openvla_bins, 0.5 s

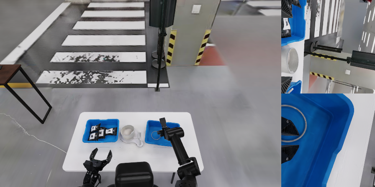R 185 364 1406, -12 21 97, 97 -19 16, 22. L -268 407 1113, 23 -63 74, 97 4 -26, 108. Camera 1342, -1 -66 -75

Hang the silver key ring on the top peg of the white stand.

130 132 130 128 128 128 52 128 128 128 128 128 128 255
